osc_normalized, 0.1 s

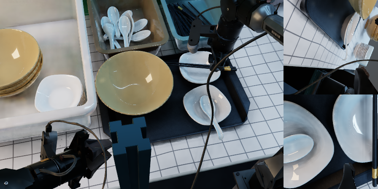R 332 -263 113, 11 -1 -99, 90 -42 10, 45. L 116 76 148, 39 -79 -47, 40 -31 86, 24. Camera -148 48 763, 53 -11 -84, -20 -98 0

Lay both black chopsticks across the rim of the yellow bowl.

[0.019, -0.012, -0.007, -0.001, 0.006, 0.033, 0.07, 0.000, 0.000, 0.000, 0.000, 0.000, 0.000, 0.49]
